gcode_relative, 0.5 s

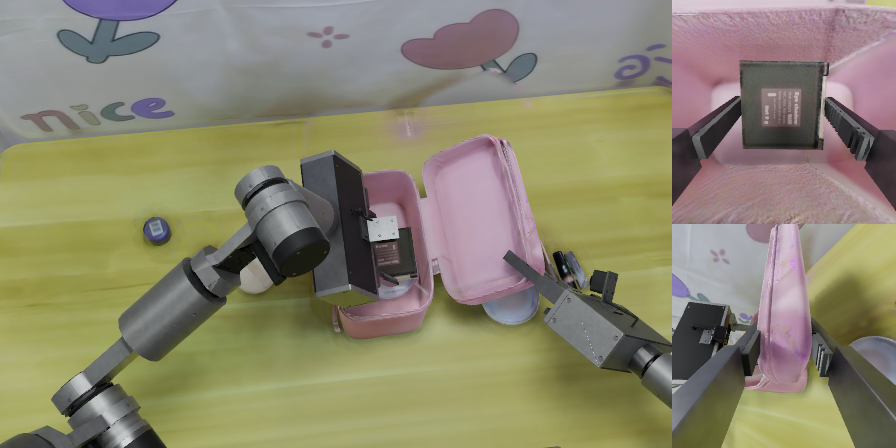R 321 -235 139, 77 51 -39, 1 -61 -79, 30. L 370 -86 65, 0 -44 -90, -100 0 0, 64. Camera 49 13 1178, 31 -4 -95, -11 -99 0

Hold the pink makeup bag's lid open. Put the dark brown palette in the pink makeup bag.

T1 G91 G1 X0.0 Y-0.1 Z-0.3 A0.0 B0.0 C0.0 S0.0
T2 G91 G1 X-0.1 Y-0.1 Z-12.6 A-0.3 B-0.1 C-0.2 S75.1
